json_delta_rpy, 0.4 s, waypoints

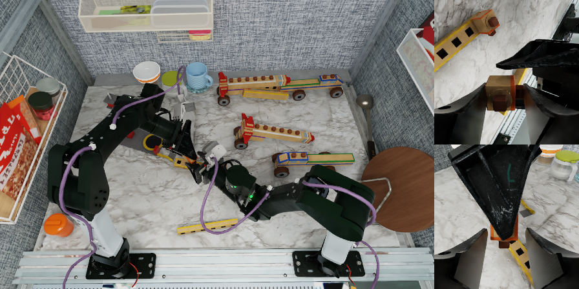R 285 87 146, 70 72 2, 72 -70 0, 49. L 298 98 152, -7 -78 -63, -50 -51 70, 43. Camera -117 3 859, 54 1 -84, -1 -100 -2

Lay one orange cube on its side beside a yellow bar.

{"right": {"position": {"x": -38.8, "y": 11.1, "z": -26.6}, "rotation": {"roll": -0.6, "pitch": 8.3, "yaw": 0.3}, "grip": 0.59}, "left": {"position": {"x": 16.3, "y": 18.3, "z": -14.2}, "rotation": {"roll": 3.8, "pitch": -11.6, "yaw": -10.7}, "grip": 0.00}}
